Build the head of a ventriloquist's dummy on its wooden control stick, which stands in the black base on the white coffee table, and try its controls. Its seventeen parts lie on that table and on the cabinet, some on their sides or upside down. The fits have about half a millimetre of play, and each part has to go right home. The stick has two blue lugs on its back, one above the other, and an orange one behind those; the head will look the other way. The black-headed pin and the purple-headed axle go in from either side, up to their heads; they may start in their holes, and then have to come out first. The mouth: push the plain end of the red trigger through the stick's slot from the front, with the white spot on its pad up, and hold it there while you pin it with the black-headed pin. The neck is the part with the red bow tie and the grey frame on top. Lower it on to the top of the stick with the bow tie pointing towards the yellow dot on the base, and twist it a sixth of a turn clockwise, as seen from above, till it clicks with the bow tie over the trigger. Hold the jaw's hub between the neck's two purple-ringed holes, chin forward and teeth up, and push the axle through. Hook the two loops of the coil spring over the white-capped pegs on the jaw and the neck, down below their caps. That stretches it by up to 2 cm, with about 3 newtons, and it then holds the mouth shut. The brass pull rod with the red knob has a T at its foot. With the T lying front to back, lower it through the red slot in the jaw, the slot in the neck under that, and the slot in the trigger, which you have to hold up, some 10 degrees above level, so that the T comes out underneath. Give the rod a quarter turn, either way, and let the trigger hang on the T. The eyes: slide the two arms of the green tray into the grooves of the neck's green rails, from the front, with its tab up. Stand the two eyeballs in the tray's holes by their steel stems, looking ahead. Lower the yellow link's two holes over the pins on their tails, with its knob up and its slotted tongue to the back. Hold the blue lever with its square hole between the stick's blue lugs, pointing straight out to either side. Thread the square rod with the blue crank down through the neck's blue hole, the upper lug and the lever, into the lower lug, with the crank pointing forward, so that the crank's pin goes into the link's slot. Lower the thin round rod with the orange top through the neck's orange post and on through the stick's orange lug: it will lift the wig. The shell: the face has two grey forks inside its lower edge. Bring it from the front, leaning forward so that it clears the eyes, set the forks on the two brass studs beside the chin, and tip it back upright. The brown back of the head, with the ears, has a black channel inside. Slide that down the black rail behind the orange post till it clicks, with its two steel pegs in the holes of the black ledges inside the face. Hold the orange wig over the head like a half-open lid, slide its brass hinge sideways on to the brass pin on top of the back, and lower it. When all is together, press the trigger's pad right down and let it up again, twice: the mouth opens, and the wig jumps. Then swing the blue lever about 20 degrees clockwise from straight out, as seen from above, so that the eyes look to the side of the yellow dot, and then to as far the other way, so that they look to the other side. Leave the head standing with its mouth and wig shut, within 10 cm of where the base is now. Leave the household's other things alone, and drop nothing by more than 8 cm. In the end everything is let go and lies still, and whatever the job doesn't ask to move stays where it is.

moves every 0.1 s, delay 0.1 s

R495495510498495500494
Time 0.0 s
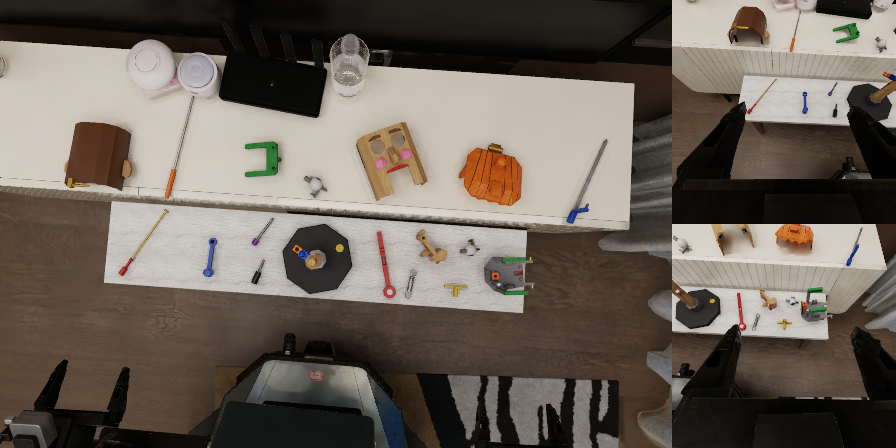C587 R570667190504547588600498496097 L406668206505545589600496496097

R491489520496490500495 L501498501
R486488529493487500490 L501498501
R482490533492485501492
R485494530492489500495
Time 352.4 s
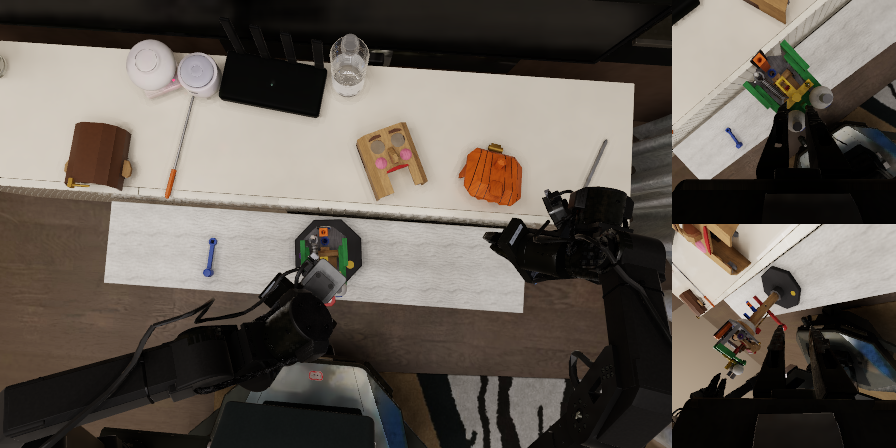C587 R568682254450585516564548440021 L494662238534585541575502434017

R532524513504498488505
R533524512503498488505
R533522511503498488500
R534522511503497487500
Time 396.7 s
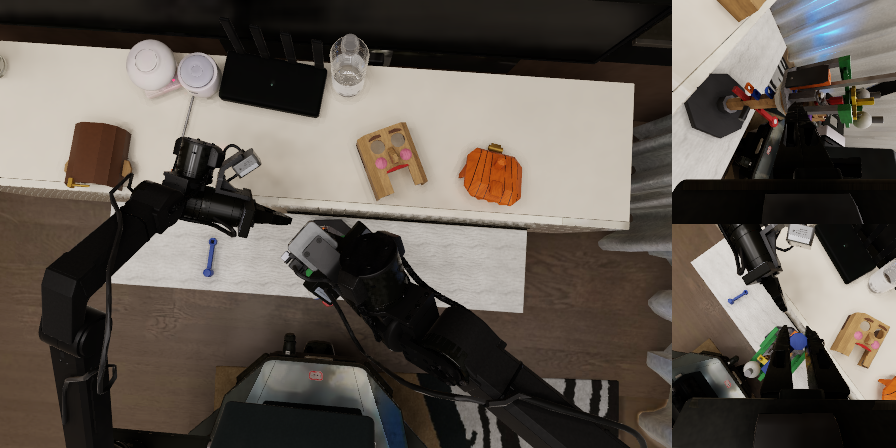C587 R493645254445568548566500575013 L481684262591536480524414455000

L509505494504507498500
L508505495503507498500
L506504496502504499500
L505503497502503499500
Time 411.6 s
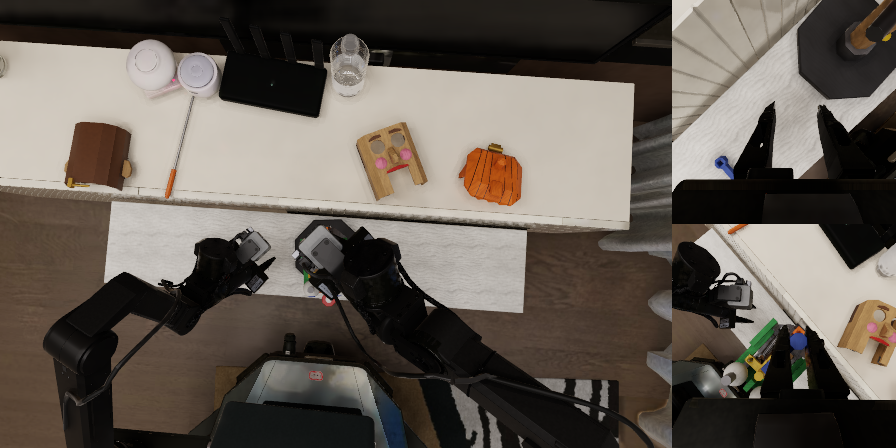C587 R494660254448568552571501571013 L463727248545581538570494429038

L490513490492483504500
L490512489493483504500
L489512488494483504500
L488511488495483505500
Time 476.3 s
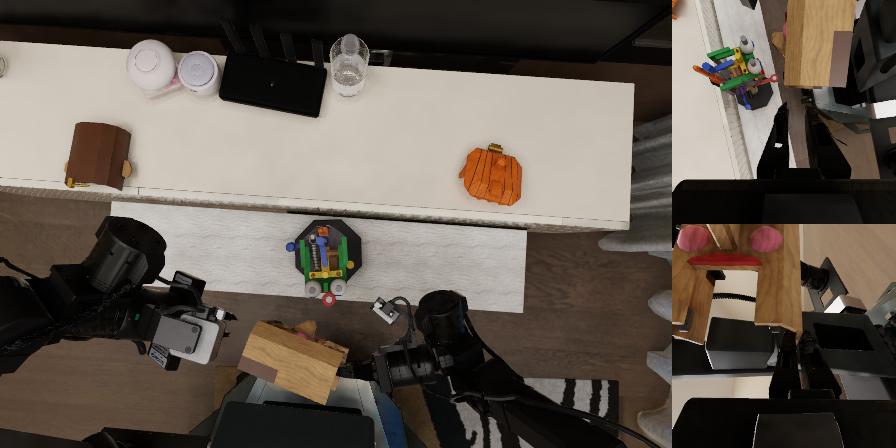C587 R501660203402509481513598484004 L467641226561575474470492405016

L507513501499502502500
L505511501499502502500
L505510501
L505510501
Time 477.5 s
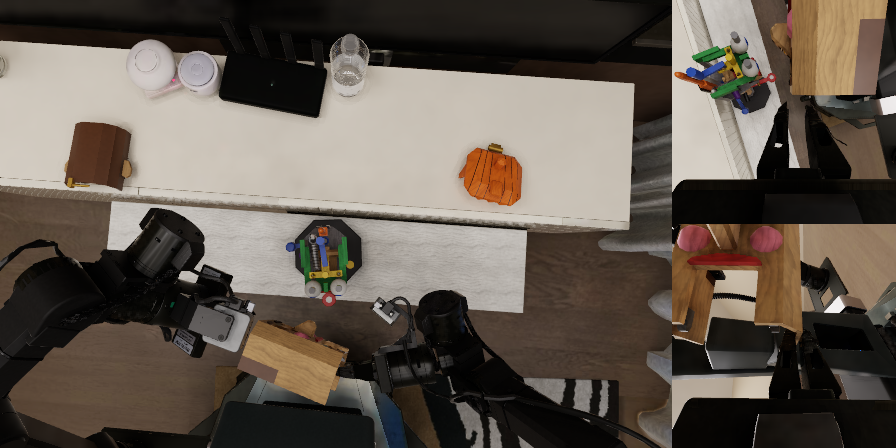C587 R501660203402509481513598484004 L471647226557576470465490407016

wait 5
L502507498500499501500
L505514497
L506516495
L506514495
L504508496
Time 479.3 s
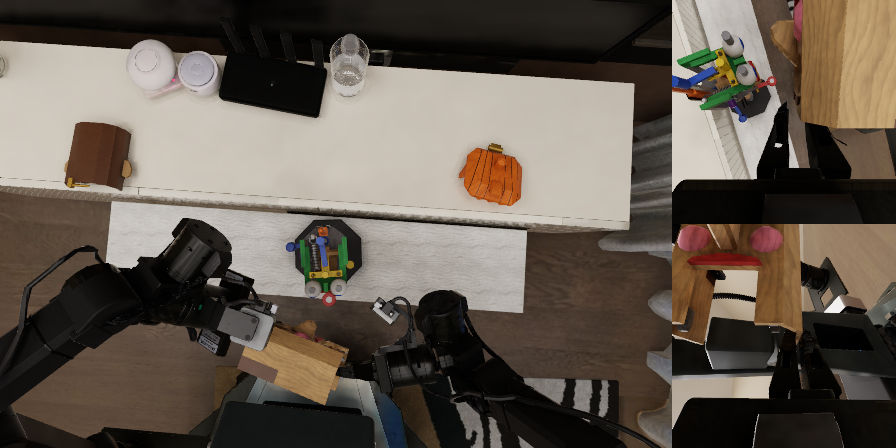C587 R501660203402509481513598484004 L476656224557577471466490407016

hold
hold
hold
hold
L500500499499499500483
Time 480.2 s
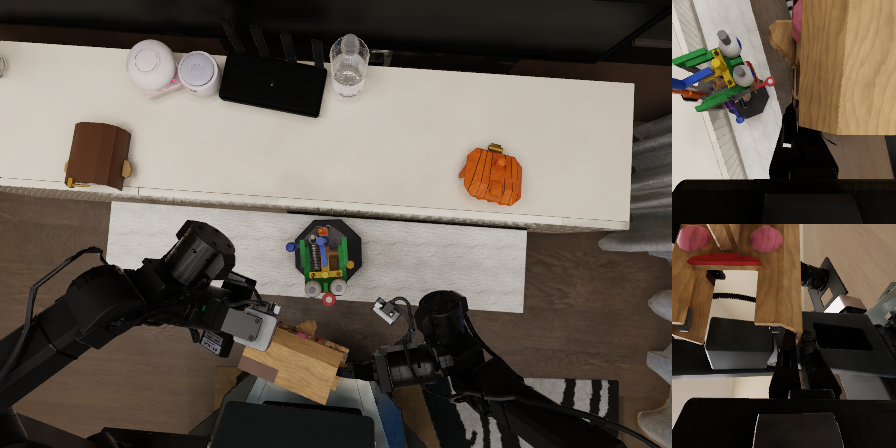C587 R501660203402510481513598484004 L476657223557577470466489407004

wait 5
R500500501500500500514
R501500501500500500509
R506499502500501499506
R511498505
R515498506
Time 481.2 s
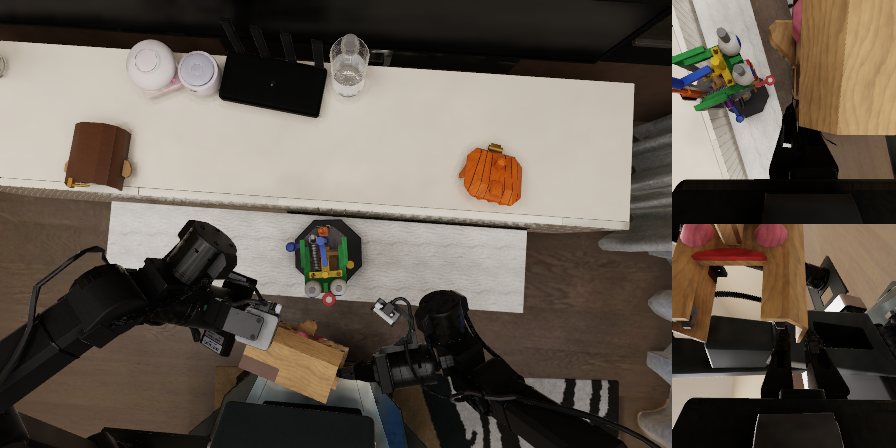C587 R502660202402509481512598484012 L476658224556578470467488406004

R516498506
R513498506
R511499505
R510500504
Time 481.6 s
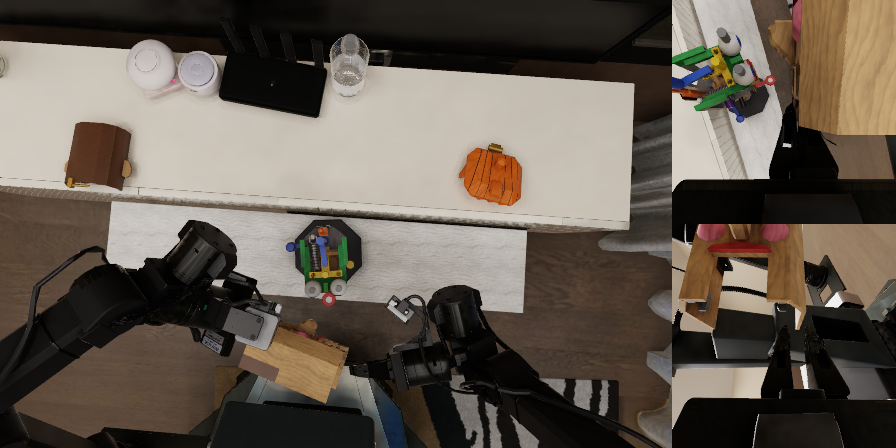C587 R507659203402509481512598485012 L476658224556577470467489406004

R510500504
R509500504
R508501504
R508502504
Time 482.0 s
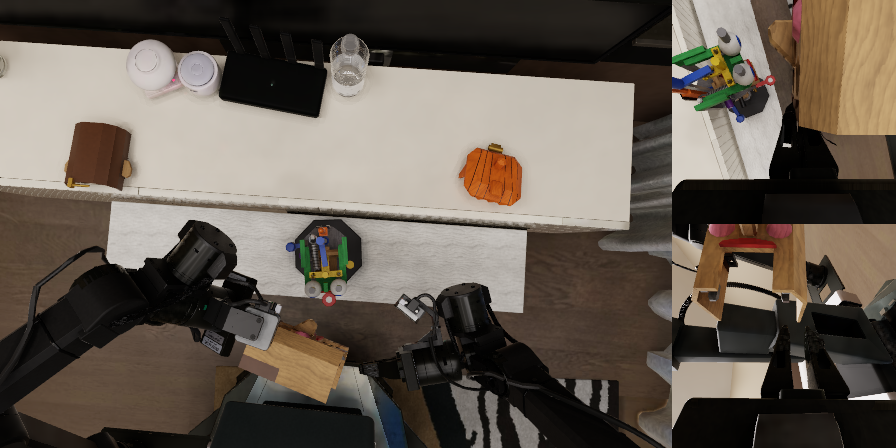C587 R510658204402509481512598486012 L476658224556577470467489406004

R506502503
R503502503
R501501502
hold
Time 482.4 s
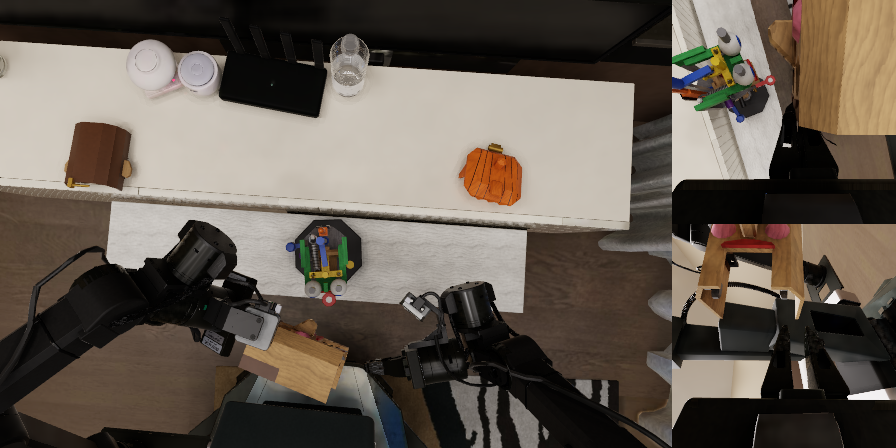C587 R512658205402510481513598485012 L476658224556577470467489406004

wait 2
R501507512498501498507
R501514524497501495507 L500501500
R502521532495502493518
R503526533494502492514
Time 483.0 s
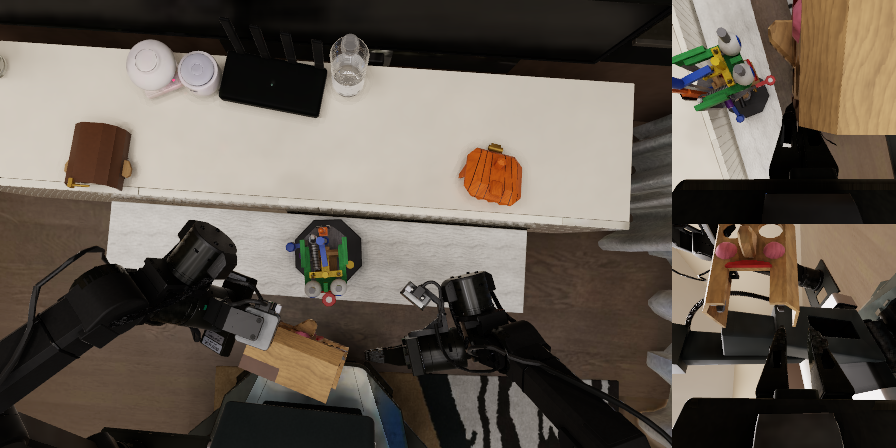C587 R512660210402512482515597483021 L476658224556577470467489406004

R504526531494502493508
R506528529493502493515 L501499499499498500497
R507530529493501493514 L501498498497495501497
R508530528493501493508 L502498498497494501497
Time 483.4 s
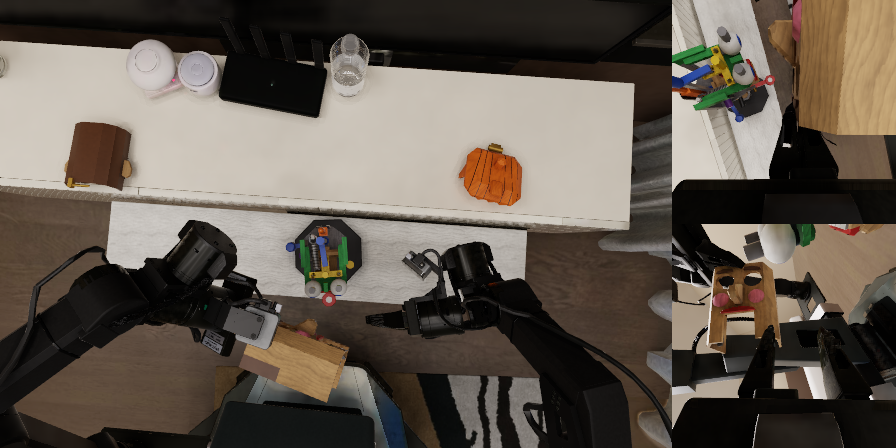C587 R514668222403519483523594476040 L476658223556577470469487406004

R510532526493501493500 L502495499497492501497
R512534524493501493500 L503494499495490501497
R512533523492501493500 L503495499495490500497
R513533520492501494500 L503495499494487500497
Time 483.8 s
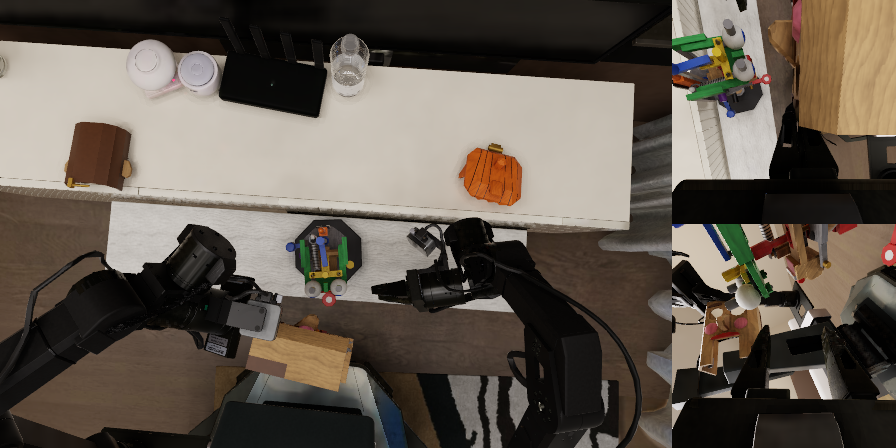C587 R518680232405526482531589467044 L477657223558577473483479404004

R514533519493501494500 L504494499492484501497
R510524511494501496500 L504492499491483501497
R504513504497500498500 L504492499491484500497
R501505500 L503492498491484500497
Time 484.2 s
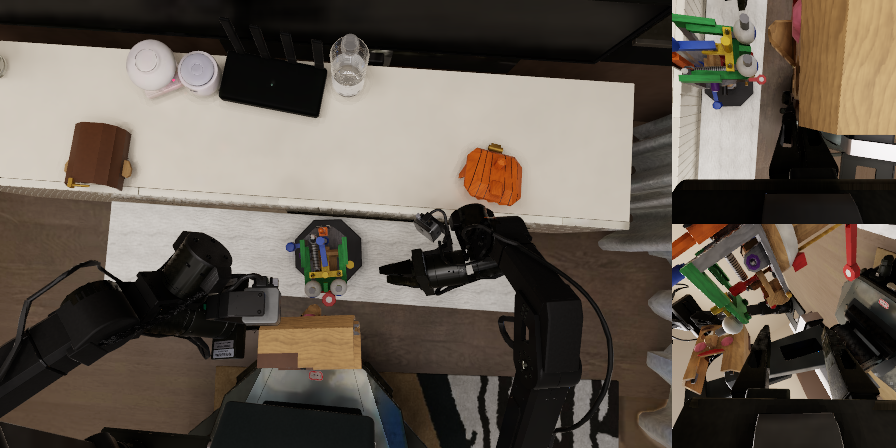C587 R522688237406529482534585461044 L478655223562575476504467406004

L504492498490484500497
L504492498490484499497
L503493499490484499497
L502493498490484499497
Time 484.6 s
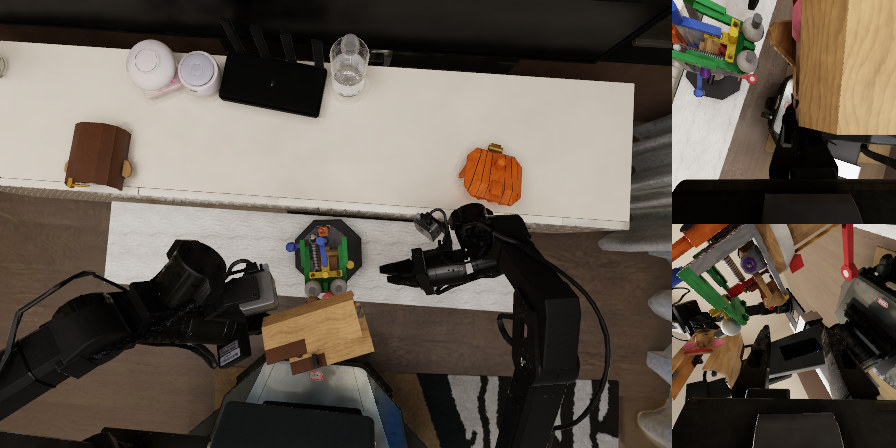C587 R522688237406530481535585461044 L480652222567572481529451417004

L503492498490484499497
L503492498490484499497
L503491498489485498497
L502491498489485498497
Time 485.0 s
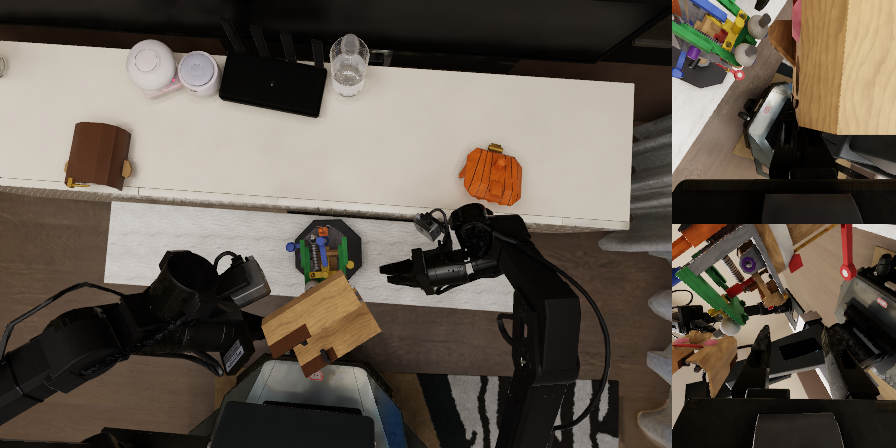C587 R522688237406530481535585461044 L481650222570569484544440433004

L502492499489485498497
L502491498489485497497
L502492498488485497497
L501491497488486497497
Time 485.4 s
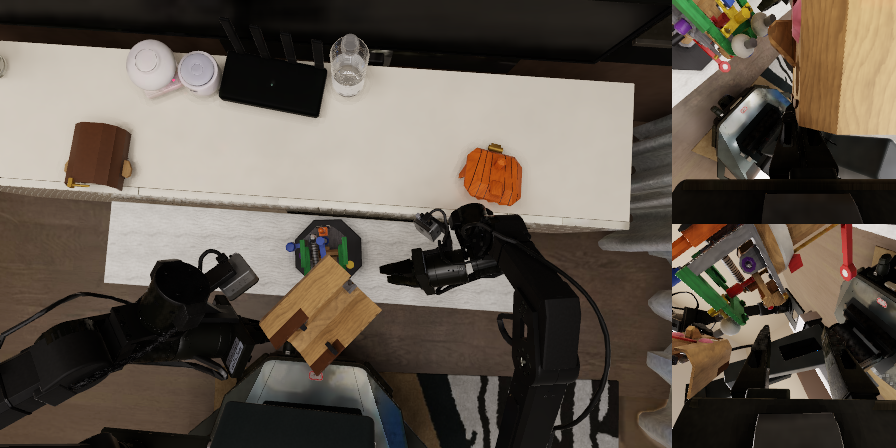C587 R522688237406530481535585461044 L482647221575565489556428460004

L501491498488486497497
L498492498488486498497
L496493499488486499497
L492495499489486500497
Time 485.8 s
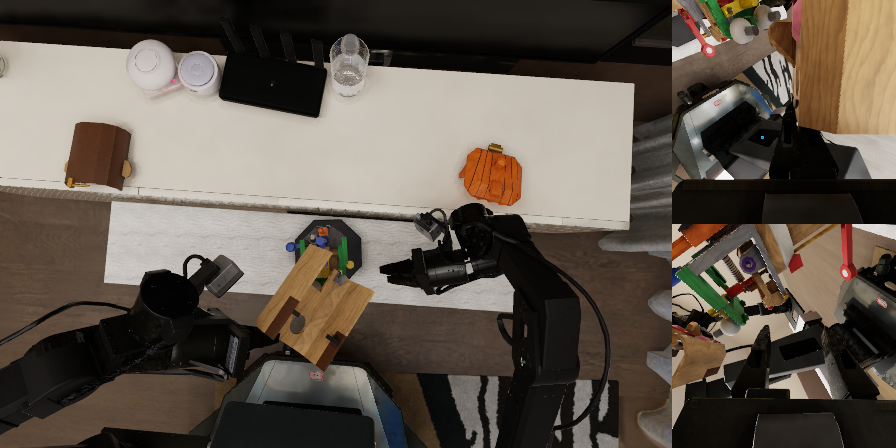C587 R522688237406530481535585461044 L482645220578562492561422483004

L490496500491487500497
L490497500494490501497
L492498500495492501497
L493498500495493500497
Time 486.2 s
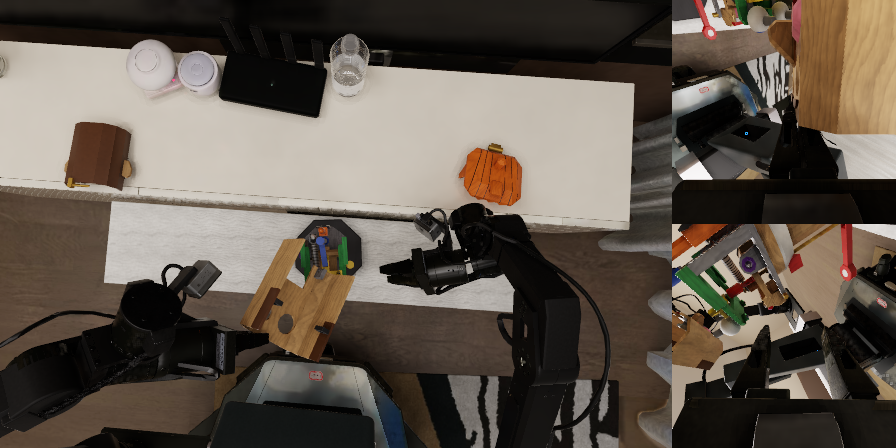C587 R522688237406530481535585461044 L478644220577563497563423505004

L492498500495493500497
L492498501495492501497
L494499501497494501497
L496499500
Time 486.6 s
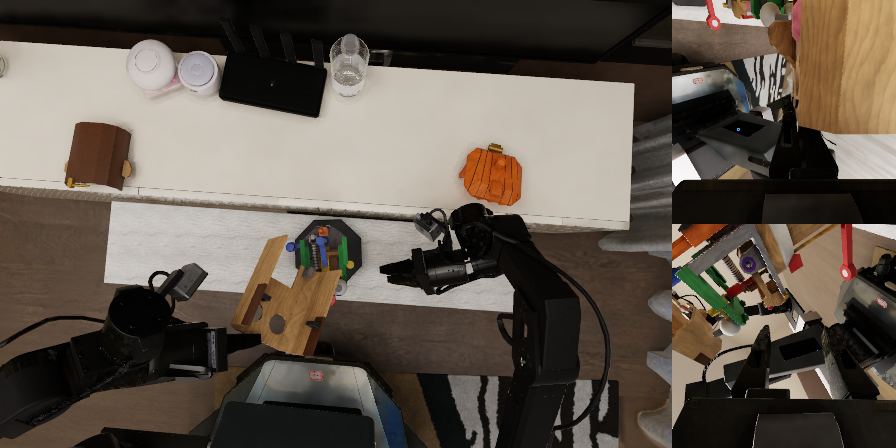C587 R522688237406530481535585461044 L475644220577564500563424516004

L498499501
hold
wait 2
L493500500496492500497
L487501500491485501497
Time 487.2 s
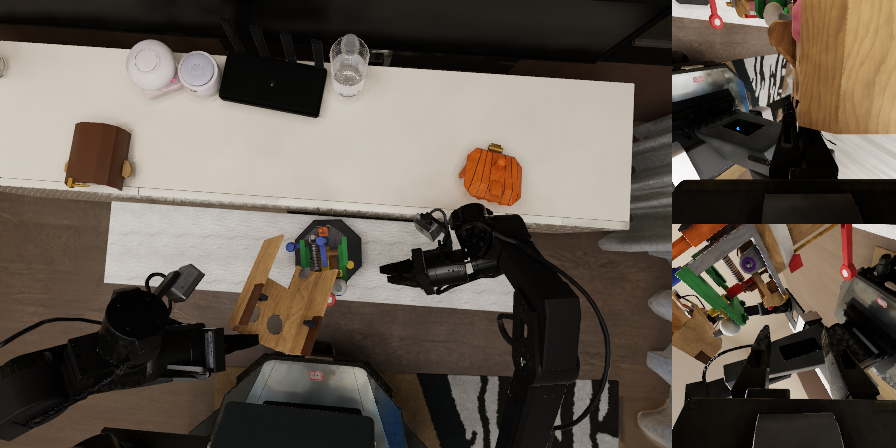C587 R522688237406530481535585461044 L475644220576564500563425519004

L484501499489484501497
L486501498489485500497
L487502498489484500497
L487502498489484500497
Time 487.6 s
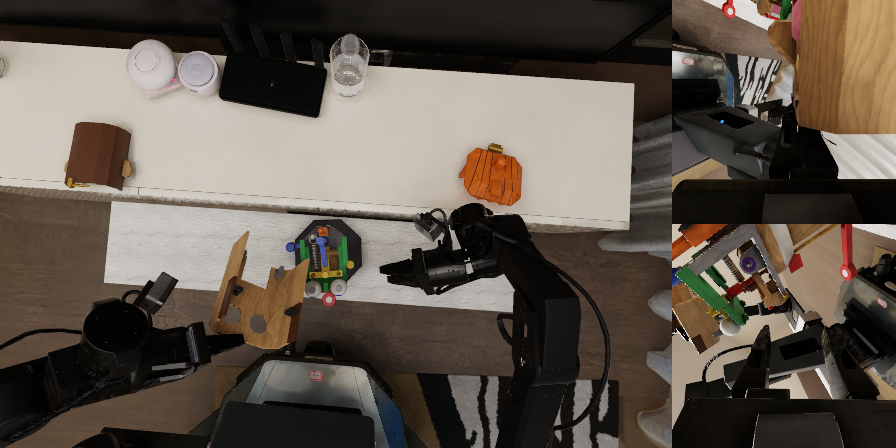C587 R522688237406530481535585461044 L469645220575566506557431544004

L488502497489485500497
L488502498488485500497
L488503497488484499497
L488503497489484499497
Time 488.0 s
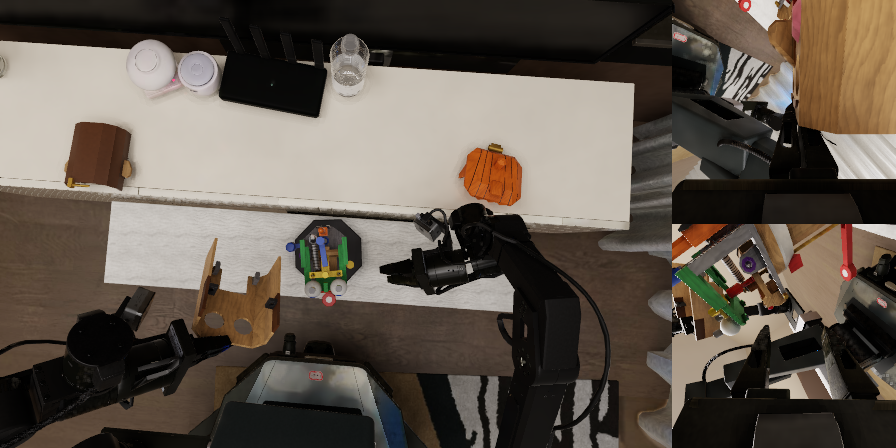C587 R522688237406530481535585461044 L465646219572568511545442567004

L488504497489484499497
L489503497489484499497
L489503497489484499497
L489503496490485498497
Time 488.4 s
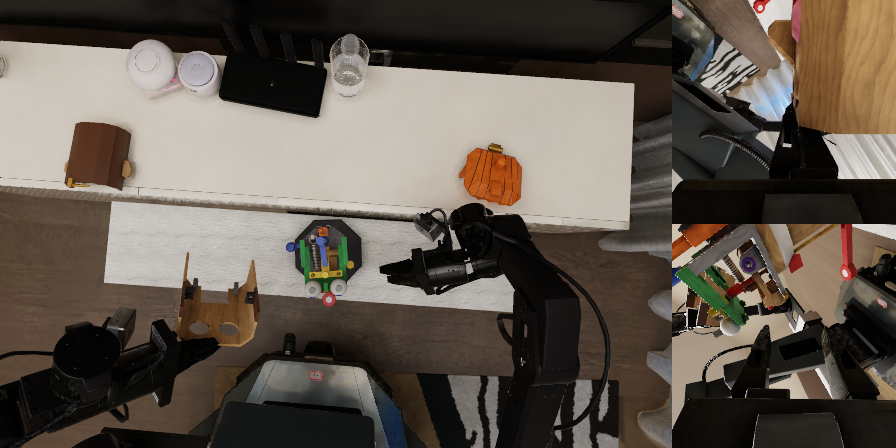C587 R522688237406530481535585461044 L460648218569571516526455585004

L491504495490485497497
L492504495489485497497
L495505495488486497497
L498506495488486496497
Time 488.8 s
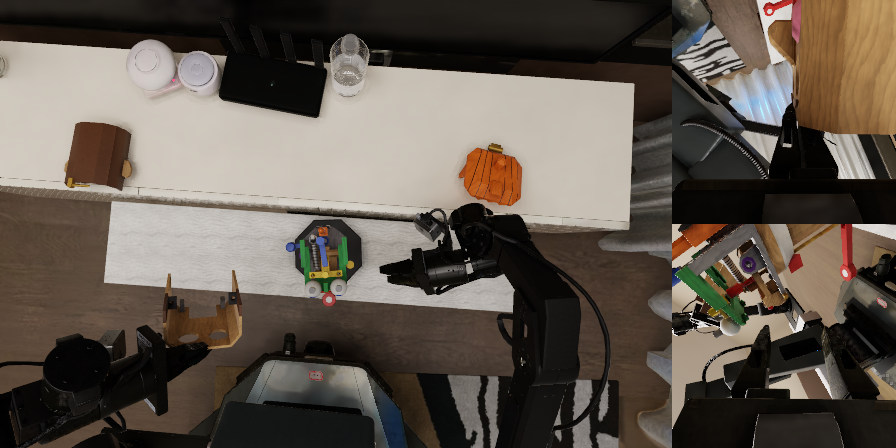C587 R522688237406530481535585461044 L456650216567572520502472596004

L514507494492495495497
L529508492496505495497
L536509492497508495497
L538510490498511495497
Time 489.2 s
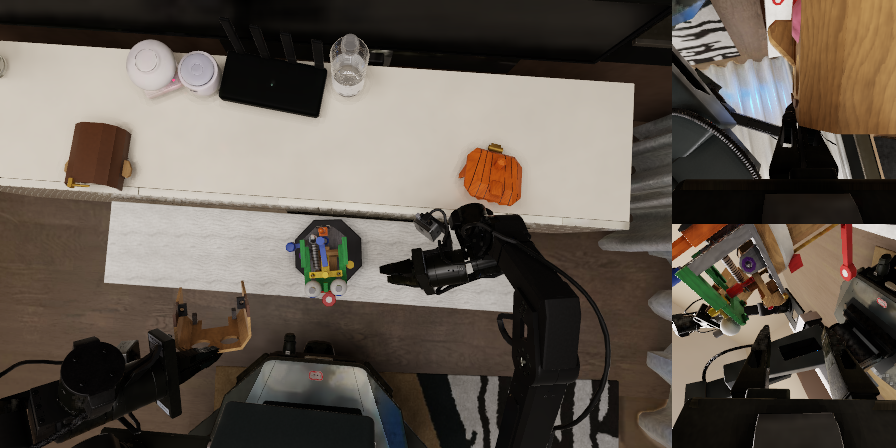C587 R522688237406530481535585461044 L463653214571569515499479598004

L538508489500513495497
L537507489501513495497
L537504488501512493497
L538502487501511491497
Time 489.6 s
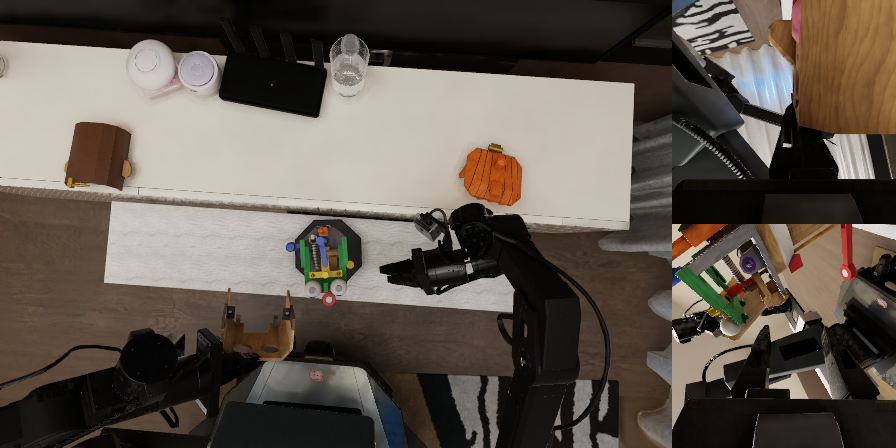C587 R522688237406530481535585461044 L475655211577564504512479597004

L537501487501510491497
L536496494499503488497
L534491502497497486497
L524492503498497490497
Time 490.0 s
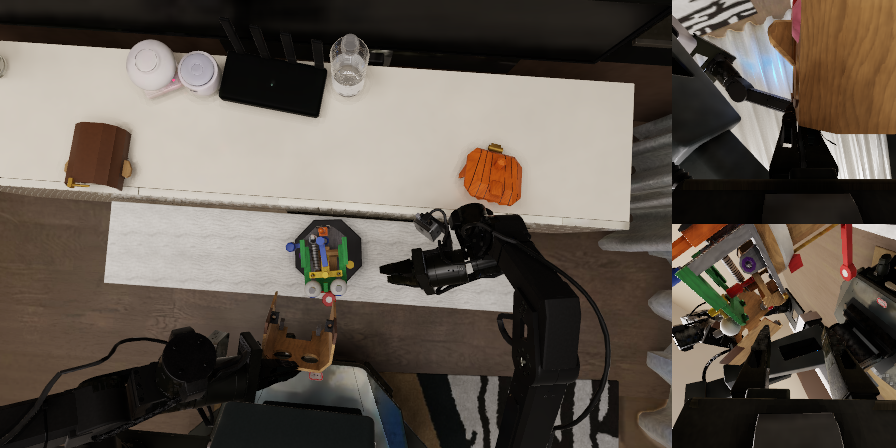C587 R522688237406530481535585461044 L491654208587550499514477596004

L516500508499495496497
L513504513499492499497
L512505514499491500497
L510506511499493501497
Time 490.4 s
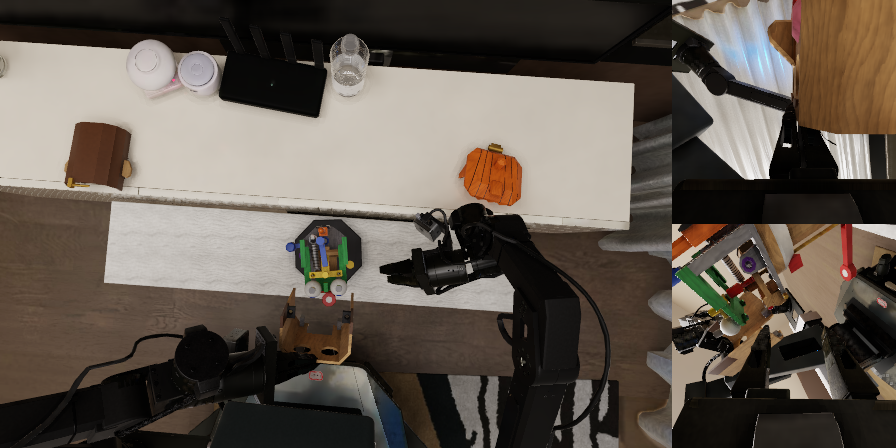C587 R522688237406530481535585461044 L495654211588546505506479597004

L508503509499495500497
L507502508500495500497
L506502508500495501497
L505502506500496501497
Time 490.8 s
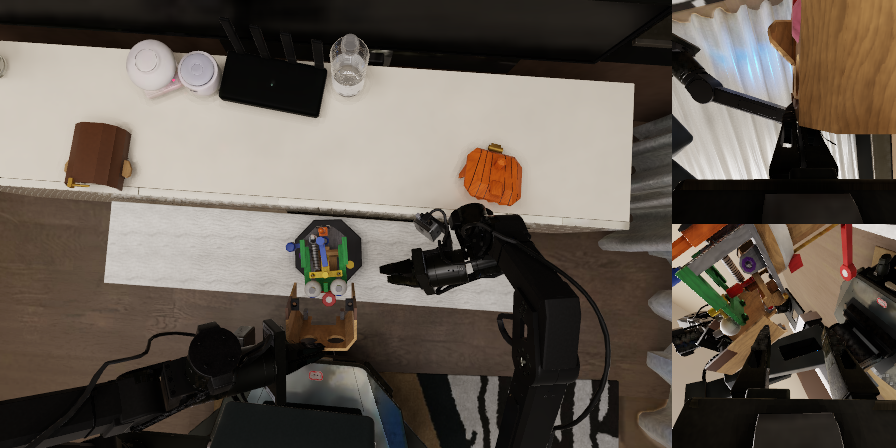C587 R522688237406530481535585461044 L498656215587548511499480598004

L506502505500496500497
L505502505500496500497
L504502503
L503500501
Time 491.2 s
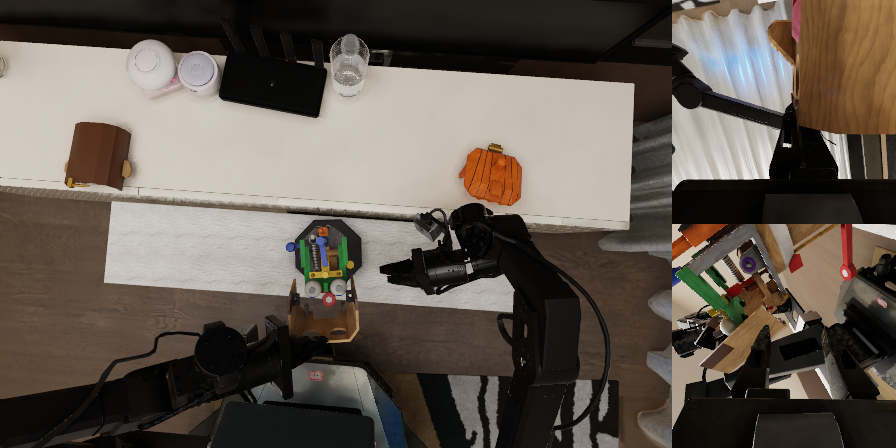C587 R522688237406530481535585461044 L499657217585550516494480598004

L502499501
L502498501
L502499501
L502499501
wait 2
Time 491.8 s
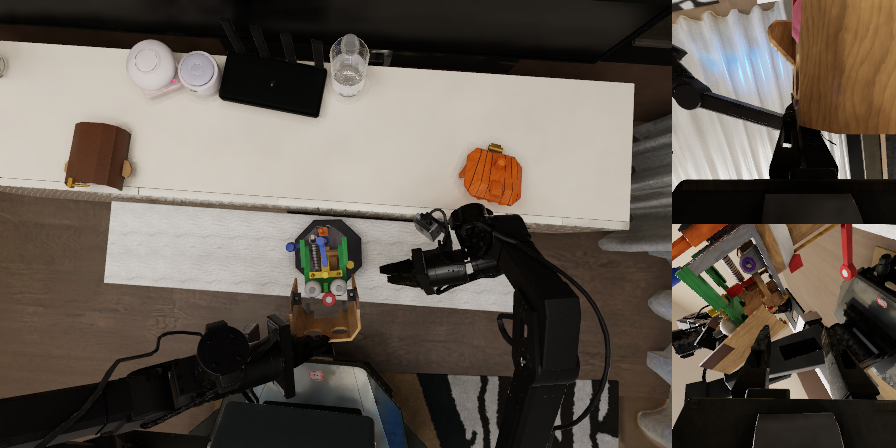C587 R522688237406530481535585461045 L500657218586549516494480598004

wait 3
L500500504
L500502507499500499497
L500503509
L499504507
L499503506
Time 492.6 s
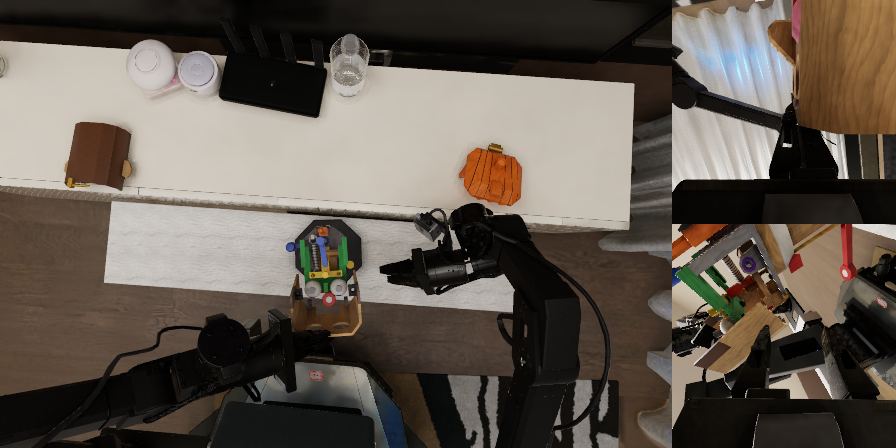C587 R522688237406530481535585461044 L500658220586549516493480598004

L499505506
L498506507
L498506506
L499503504
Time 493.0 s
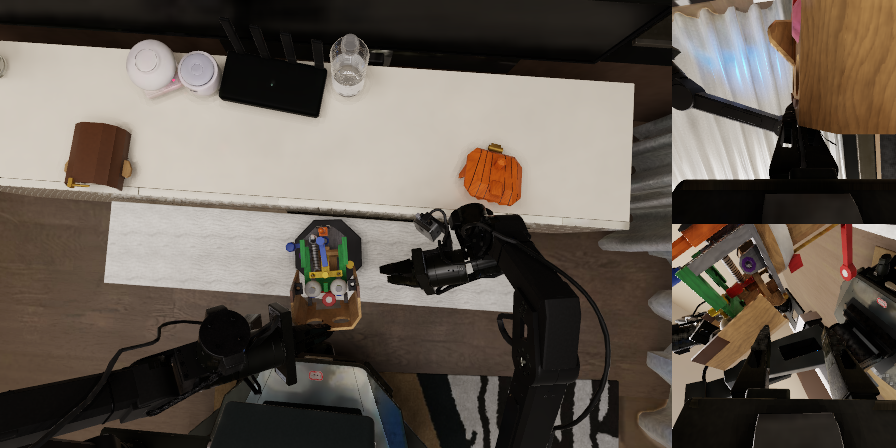C587 R522688237406530481535585461045 L500659222586549516493481598004

L499501502
hold
hold
L499502503501500500497
L499503506501501499497
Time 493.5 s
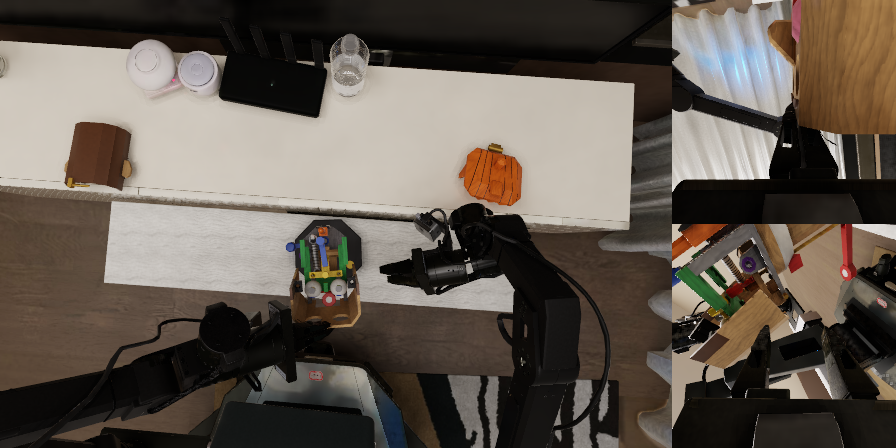C587 R522688237406530481535585461045 L500659223586548516493481598004

L499503505
L499504506
L499503506
L499502506
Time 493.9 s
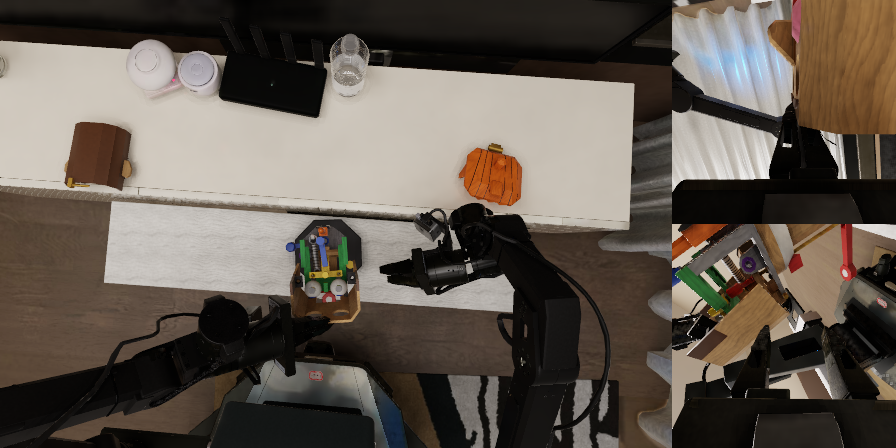C587 R522688237406530481535585461045 L499660224587548515493481598004

L499503506
L499503506
L499503506
L499504503
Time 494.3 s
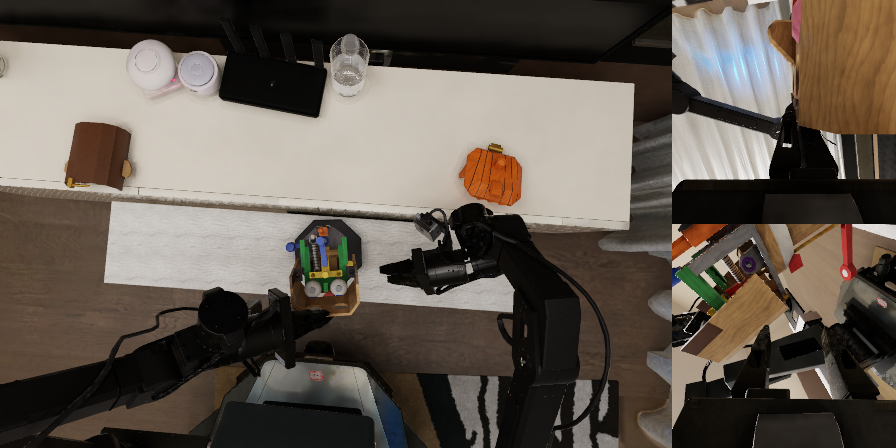C587 R522688237406530481535585461045 L499661227587547516493480598004

L499506502
L499508502
L499508502
L500508501
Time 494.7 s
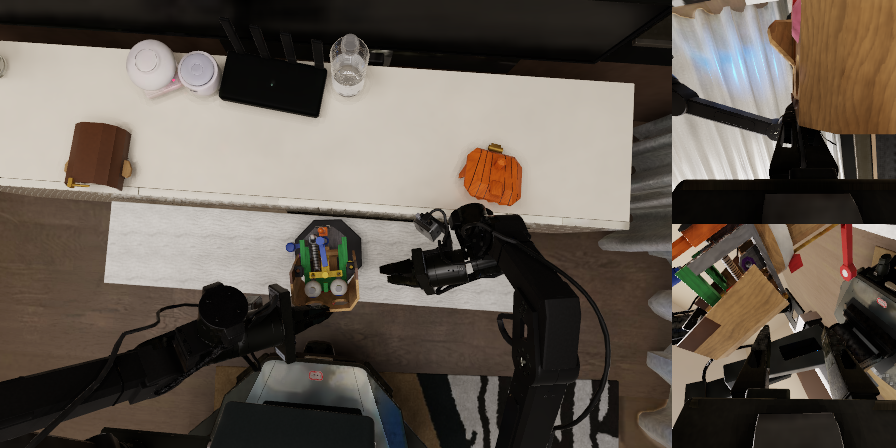C587 R522688237406530481535585461045 L499662228587547516493480598004

L500500500
L500500500500500500497
hold
hold
